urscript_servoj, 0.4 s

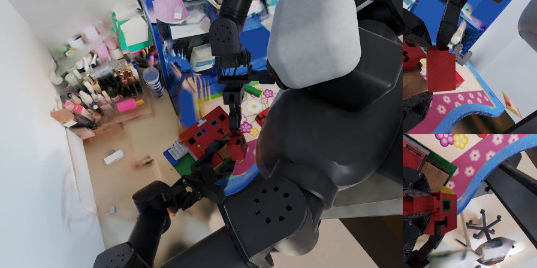R joints -118 -22 153 -122 16 -24 -1, 167 -30 164, -42 47 -77, -14 81 57, 26. L joints -62 57 -120 -98 -19 -47 9, 151 30 140, -26 -93 -25, -64 36 -68, 73. Camera 111 304 1000, 17 -30 -94, -86 -51 0
servoj([-2.0618, -0.3755, 2.6724, -2.1225, 0.2878, -0.4164, -0.0209]) # right
rq_move(184) # right
servoj([-1.0900, 0.9953, -2.0905, -1.7038, -0.3327, -0.8162, 0.1544]) # left
rq_move(55) # left

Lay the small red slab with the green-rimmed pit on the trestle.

rq_move(255) # right
servoj([-1.1221, 1.0527, -2.0949, -1.6671, -0.3474, -0.9019, 0.1608]) # left
